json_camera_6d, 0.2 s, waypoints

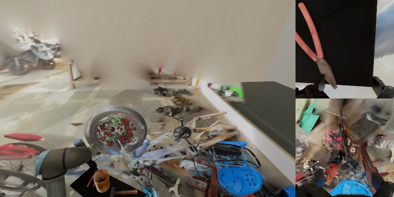R 426 549 616, 24 62 74, -83 -26 49, 88. L -503 651 1324, 30 89 34, -79 3 61, 85. Camera 1201, 0 -89 -46
{"right": {"position": [0.426, 0.549, 0.616], "rotation": [-0.494, 0.740, -0.456, -0.834, -0.256, 0.488], "gripper": 0.088}, "left": {"position": [-0.503, 0.651, 1.324], "rotation": [-0.537, 0.451, -0.713, -0.789, 0.031, 0.614], "gripper": 0.085}}

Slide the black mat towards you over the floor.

{"right": {"position": [0.426, 0.549, 0.616], "rotation": [-0.494, 0.740, -0.456, -0.834, -0.256, 0.488], "gripper": 0.088}, "left": {"position": [-0.499, 0.653, 1.322], "rotation": [-0.546, 0.450, -0.707, -0.785, 0.019, 0.619], "gripper": 0.086}}
